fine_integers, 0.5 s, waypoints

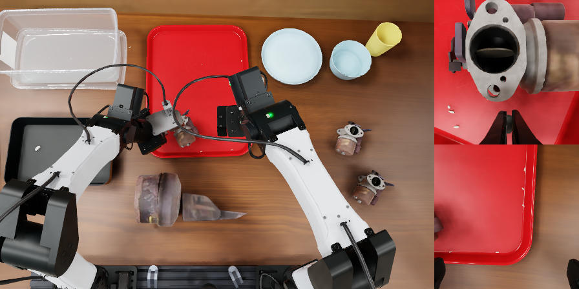R 381 -108 160, 33 3 -95, 6 -100 -1, 92. L 377 99 40, 20 -42 -88, -91 -42 0, 6. Camera 155 -10 877, 22 -4 -97, 0 -100 5
38140,-10765,15969,-30737,-838,-5152,9190,37719,9908,3994,23806,-15163,5884,641

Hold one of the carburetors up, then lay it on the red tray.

38196,-12335,15779,-31102,463,-5153,9240,37230,9587,2748,24016,-15171,5521,0
